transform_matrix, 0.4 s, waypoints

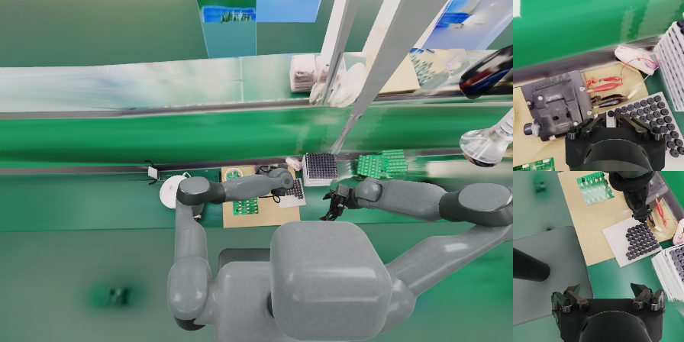R 356 -218 146, 8 33 -94, 97 -24 0, 89. L 523 -54 20, 37 -6 -93, -16 -99 0, 15. Camera 5 60 1358, 40 0 -92, 0 -100 0
right matrix: 0.231 0.970 0.081 0.356 0.912 -0.245 0.330 -0.218 0.340 -0.002 -0.940 0.146; gripper: 0.089
left matrix: 0.916 -0.160 0.368 0.523 -0.149 -0.987 -0.060 -0.054 0.373 0.001 -0.928 0.020; gripper: 0.015

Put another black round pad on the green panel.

right matrix: 0.233 0.969 0.082 0.356 0.911 -0.247 0.330 -0.218 0.340 -0.002 -0.940 0.146
left matrix: 0.916 -0.161 0.368 0.524 -0.148 -0.987 -0.063 -0.055 0.373 0.003 -0.928 0.020
